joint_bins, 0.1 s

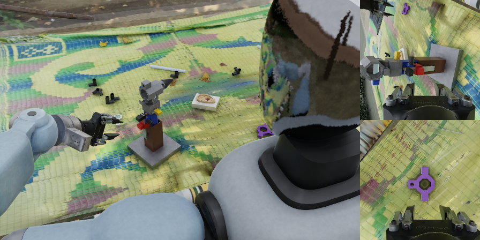R joints 45 45 -94 69 10 21 -67, 567 -352 74, 1 0 -100, 76 65 0, 48. L joints -30 -11 67 -104 7 -27 24, 525 205 193, 48 -66 -58, -35 45 -82, 39. Camera -243 272 883, 71 -24 -66, -32 -95 0

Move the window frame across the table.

128 128 128 128 128 128 128 118 128 128 128 128 128 128 128 96
